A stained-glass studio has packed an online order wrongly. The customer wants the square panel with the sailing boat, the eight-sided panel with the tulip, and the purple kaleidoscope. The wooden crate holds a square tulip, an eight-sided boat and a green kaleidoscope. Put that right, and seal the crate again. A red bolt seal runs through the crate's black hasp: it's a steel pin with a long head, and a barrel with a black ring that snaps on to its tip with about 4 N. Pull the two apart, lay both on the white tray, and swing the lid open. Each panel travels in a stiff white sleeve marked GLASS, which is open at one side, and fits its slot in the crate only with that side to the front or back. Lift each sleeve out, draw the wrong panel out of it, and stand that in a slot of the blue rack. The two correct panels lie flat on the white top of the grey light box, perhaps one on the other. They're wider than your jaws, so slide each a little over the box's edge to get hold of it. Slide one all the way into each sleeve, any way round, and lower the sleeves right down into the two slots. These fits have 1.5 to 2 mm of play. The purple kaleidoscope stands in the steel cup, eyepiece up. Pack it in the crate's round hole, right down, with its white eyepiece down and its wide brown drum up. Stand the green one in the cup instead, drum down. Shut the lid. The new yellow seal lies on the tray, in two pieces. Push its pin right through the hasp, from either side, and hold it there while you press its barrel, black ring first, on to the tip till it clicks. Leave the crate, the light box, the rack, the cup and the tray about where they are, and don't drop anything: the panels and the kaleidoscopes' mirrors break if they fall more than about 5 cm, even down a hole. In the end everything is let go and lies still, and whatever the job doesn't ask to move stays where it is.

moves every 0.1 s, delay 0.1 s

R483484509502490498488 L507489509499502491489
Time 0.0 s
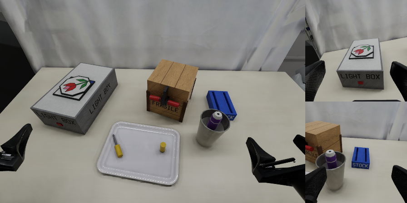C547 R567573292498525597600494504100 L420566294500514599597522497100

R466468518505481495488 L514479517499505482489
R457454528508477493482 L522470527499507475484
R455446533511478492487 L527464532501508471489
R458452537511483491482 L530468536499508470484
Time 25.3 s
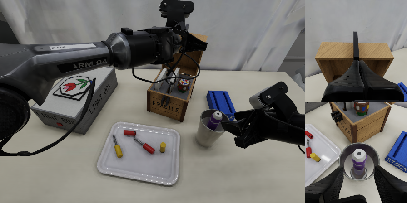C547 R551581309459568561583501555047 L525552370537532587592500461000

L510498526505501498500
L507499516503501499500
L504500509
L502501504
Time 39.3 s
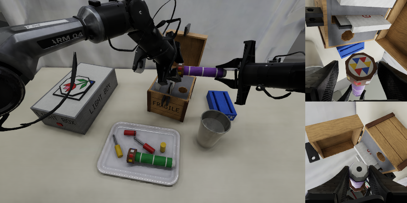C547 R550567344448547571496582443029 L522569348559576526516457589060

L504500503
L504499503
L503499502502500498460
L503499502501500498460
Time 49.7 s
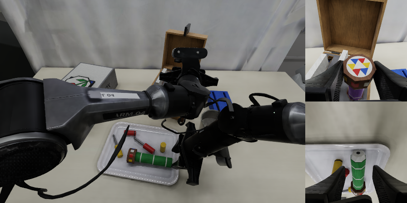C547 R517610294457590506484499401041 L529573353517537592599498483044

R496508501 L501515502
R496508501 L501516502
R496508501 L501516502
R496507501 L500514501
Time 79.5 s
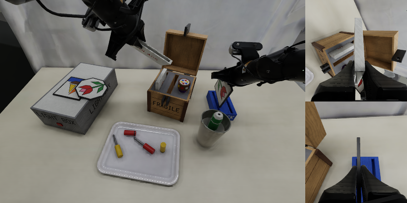C547 R566582357503572569600500495005 L491548351535576554548436560012

R499509500
R499509499
R499509498
R499508498
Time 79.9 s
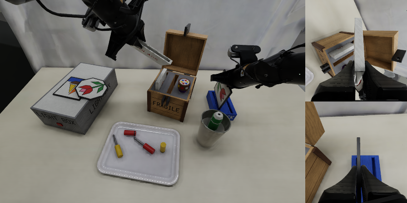C547 R566584357504572569600500495005 L491548351535576554548436560012

R499507496
R499506494
R499505494
R499505497497500500495
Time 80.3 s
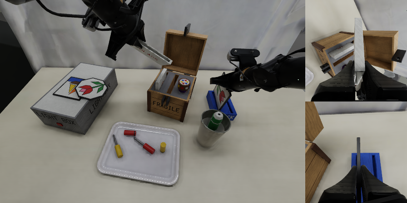C547 R566587355503573569600500495005 L491548351535576554548436560012

R499505501496500500495
R499505503495500500495
R500507505493501500495
R501506504494501500495
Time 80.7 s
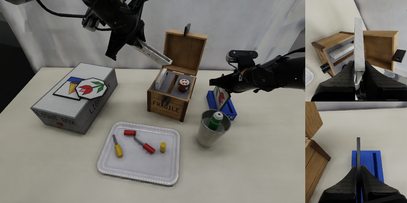C547 R566588355503575566600500495005 L491548351535576554548436560012

R501506504494501500495
R500507504494501501495
R501506504494501501495
R501506505494501501495
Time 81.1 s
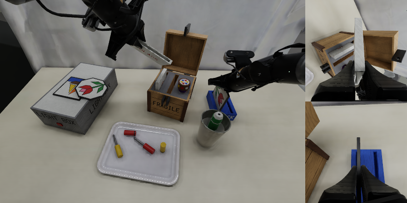C547 R566591357503578562600500495005 L491548351535576554548436560012

R501507505493501501495
R500506504494501501495
R500507502495501501495
R500508501497500500495
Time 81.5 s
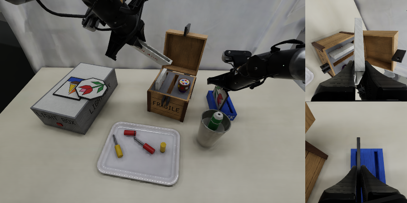C547 R566593358503581558600500494005 L491548351535576554548436560012

R500507500
R500504500
hold
hold
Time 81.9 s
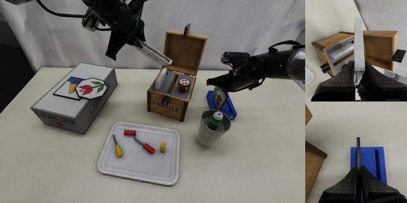C547 R566594358503582557600500494005 L491548351535576554548436560012

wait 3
R500501501499500500521 L479496502502494502490
R500501501499500500521 L458492504504489505490
R500483488499501500516 L442490504505485507490
R500464475 L435490504506483508490
R503445472499501500538 L434491501506482508490
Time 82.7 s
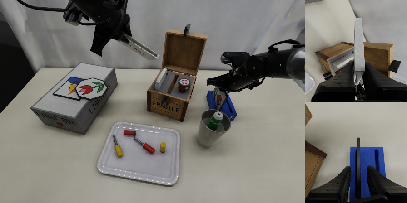C547 R567592358504583556600499494025 L479544352526575561544435561012

R505436475499501500537 L435492498506482508490
R500439481500501502540 L456496499504488506490
R495442485502500504528 L477500500502494504490
R480455493504500509516 L493504500500498502490
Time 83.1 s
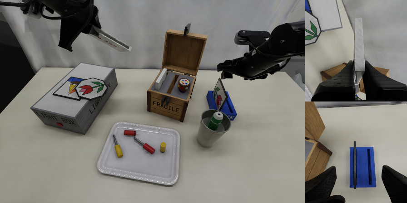C547 R568573352504582557600500493075 L461539352510571569538433564012

R466465500506499512505 L498506500
R452476507508499516500 L499506500
R442482510509499519500 L499505500
R435485514511500523500 L500505500
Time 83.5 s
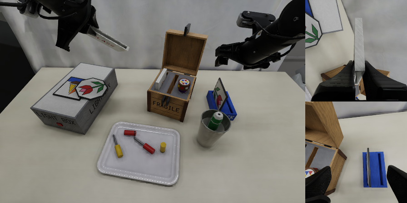C547 R558563353494579561599511495085 L460540352509572569538433564012

R431487517512501525500 L500503500
R427492517511501526500 L500502501
R425498514509501527500
R425500508507501528500
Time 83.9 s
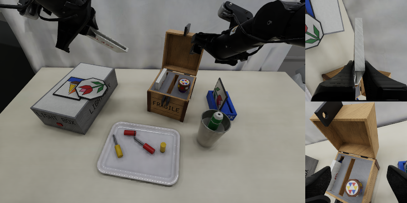C547 R537559358476566571593536498085 L459540352508572569538434565012

R426500504506502529500
R428498498504502530500
R430497494503502531500
R433497489502501530500
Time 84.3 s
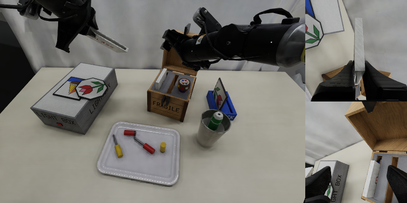C547 R513559360460551576578563499085 L459540352508572569538434565012

R436497486501501531500
R441497482500501530500
R445498479499501530500
R450499476498501529500
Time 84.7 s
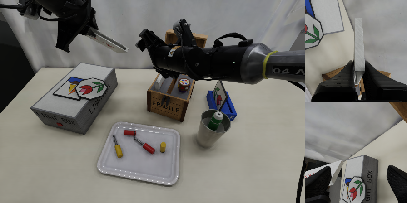C547 R493558356447535577554584499085 L459540352508572569538434565012

R453501475498501528500
R457504476497501526500
R460507477497501525500
R465513481497501523500
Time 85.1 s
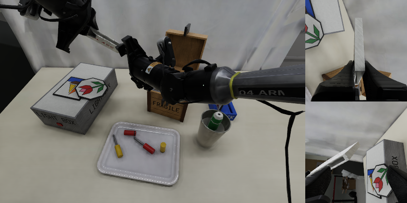C547 R478559349440520578528596497085 L459541352508572569538434565012

R469518483498501521500
R475531491498501515500
R480541498499500511500
R486554504499500507500
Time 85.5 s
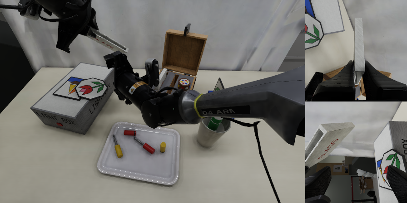C547 R468568346439510578508599494085 L459541352508572569538434565012

R489561506500498505500
R492539503501498503500
R494515500502498503500
R497495500502499503500
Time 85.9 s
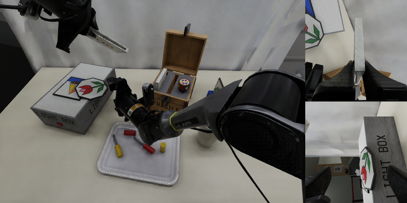C547 R465588347438511578506599491085 L459541352508572569538434565012

R498489500503499503500
R498491500
R498492499
R499494499
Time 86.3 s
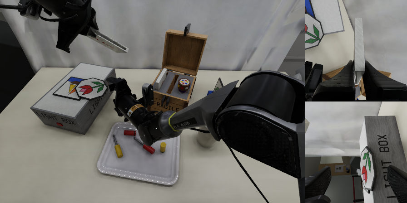C547 R465587347438508578505600493085 L459540352508572569538434565012

R499496499
R499496500
R500497500
R500498500
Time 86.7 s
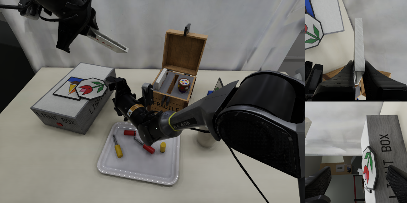C547 R465586347437507577504600494085 L460540352508572569538434565012

hold
R497512504
R495524508
R491528513
R490529516499501499500
R487519514
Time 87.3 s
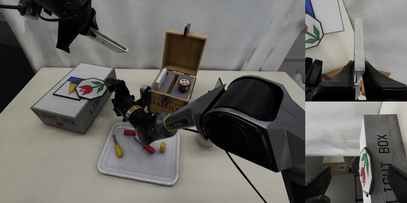C547 R462591351437506578502600495085 L459540352508572569538434565012

R485511512
R484509510
R484510509498501498500
R486512508497501497494
